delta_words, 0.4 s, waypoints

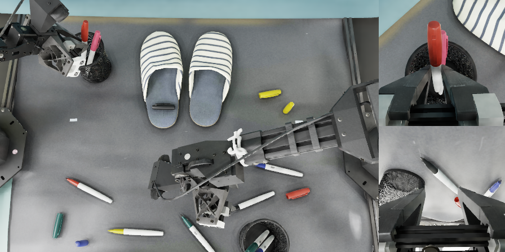R 84 727 57, 47 86 -19, 18 12 98, 40. L -248 675 390, 47 76 45, 69 0 -73, 10. Camera 784, -1 96 28, 100 1 0

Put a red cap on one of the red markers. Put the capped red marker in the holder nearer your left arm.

R right 2 away 2 tipright 1 open 1 L left 2 down 6 near 1 tipleft 1 close 10
